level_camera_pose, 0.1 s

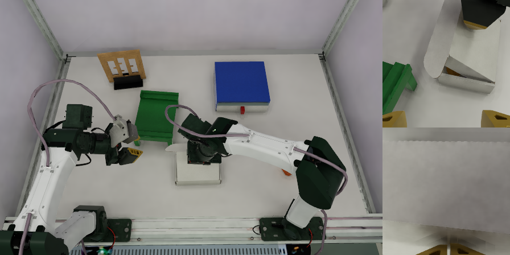R 15 856 370, -20 97 15, 98 20 3, 0. L -166 752 368, 79 57 22, 26 1 -96, 43. Camera 954, -1 87 50, 100 1 0
R504714343480597515598520503000 L459688342579557522526501404043

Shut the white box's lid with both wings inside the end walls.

R503715344479597512598520503000 L459688342579557522526501404045
